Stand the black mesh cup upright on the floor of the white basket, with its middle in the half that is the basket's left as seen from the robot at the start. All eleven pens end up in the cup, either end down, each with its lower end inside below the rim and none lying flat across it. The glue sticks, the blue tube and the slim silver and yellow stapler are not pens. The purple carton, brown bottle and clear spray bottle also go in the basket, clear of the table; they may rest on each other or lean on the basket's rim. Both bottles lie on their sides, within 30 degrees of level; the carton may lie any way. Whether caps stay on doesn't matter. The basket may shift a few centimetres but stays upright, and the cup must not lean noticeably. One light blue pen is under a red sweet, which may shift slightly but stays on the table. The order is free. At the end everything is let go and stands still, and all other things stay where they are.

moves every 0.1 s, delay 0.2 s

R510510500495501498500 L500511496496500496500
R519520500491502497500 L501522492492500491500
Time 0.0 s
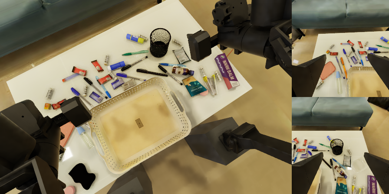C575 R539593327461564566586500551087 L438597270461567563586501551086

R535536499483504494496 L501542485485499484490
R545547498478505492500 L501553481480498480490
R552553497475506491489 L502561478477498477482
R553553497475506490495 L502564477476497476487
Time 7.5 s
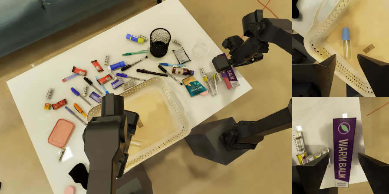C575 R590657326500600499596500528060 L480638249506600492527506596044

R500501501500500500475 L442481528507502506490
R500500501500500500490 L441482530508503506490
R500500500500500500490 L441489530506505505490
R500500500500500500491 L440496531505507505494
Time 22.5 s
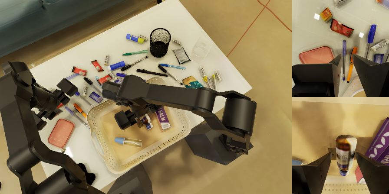C575 R497657273510598481587500550051 L421649280500600499561500579022

R505440525511496511500
R508447542517493514500
R510459557522492514490
R511466562522493513490
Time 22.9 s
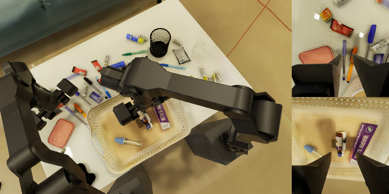C575 R499634279500600491585505553051 L421649280500600499561500579022

R512479567519494511492
R513488569517494509500
R513499570513495507500
R513506569510496506500
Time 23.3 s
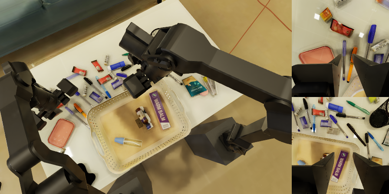C575 R503622305482597518579503562035 L421649280500600499561500579022

R513515565507498504500
R512520561505498502500
R508517545
R506512530
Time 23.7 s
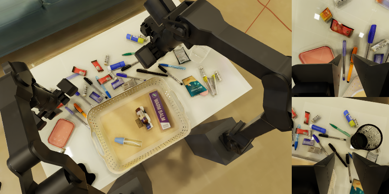C575 R508626332474592530575500566035 L421649280500600499561500579022

R502506514
R501503504
hold
hold
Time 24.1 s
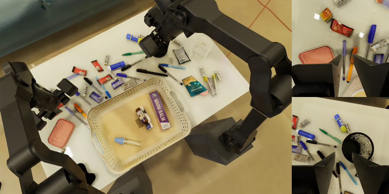C575 R510630343473591531575500566035 L421649280500600499561500579022

hold
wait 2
R496508504
R493515509
R492521511
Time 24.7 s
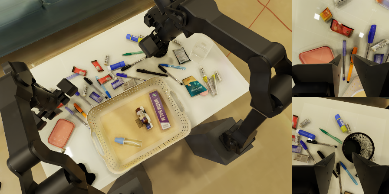C575 R510631343473591531575500566035 L421649280500600499561500579022

R492522511501501501500
R493521508
R494519507
R497511504499500500464
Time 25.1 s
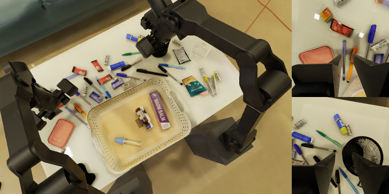C575 R507639347472591531575500566035 L421649280500600499561500579022

R499504502500500500464
R500501500500500500480
hold
hold
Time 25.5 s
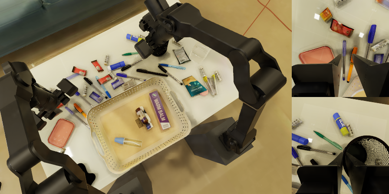C575 R506642348472591531575500566003 L421649280500600499561500579022

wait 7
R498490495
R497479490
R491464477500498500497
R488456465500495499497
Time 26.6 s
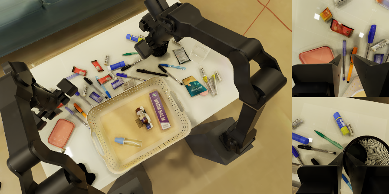C575 R505641347472591530575501566003 L421649280500600499561500579022

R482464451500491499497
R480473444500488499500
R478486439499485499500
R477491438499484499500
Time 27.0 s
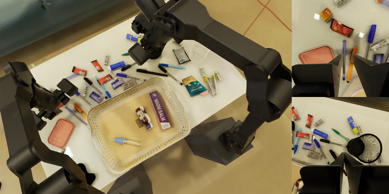C575 R500626331471591528569500573000 L421649280500600499561500579022

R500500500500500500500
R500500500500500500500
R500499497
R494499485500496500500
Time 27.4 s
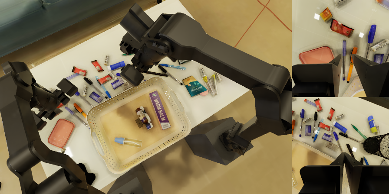C575 R495623318469592524560500580000 L421649280500600499561500579022

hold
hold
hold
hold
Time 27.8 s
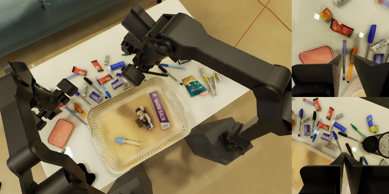C575 R494623316468592523559500581000 L421649280500600499561500579022

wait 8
R503501508500501501514
R508502517499503501508
R516506532498506503517
R521507541497508504506
R523509545497508505522
